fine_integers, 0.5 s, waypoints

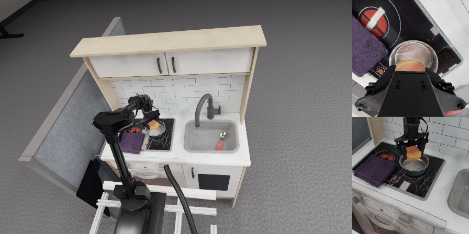R 333 19 70, -2 0 -100, 75 -66 -1, 44. Camera -192 -258 764, 62 19 -76, 14 -98 -13
33333,1947,6958,-28615,-12867,291,4450

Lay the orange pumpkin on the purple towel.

28528,9768,8368,-31121,-3659,-180,0
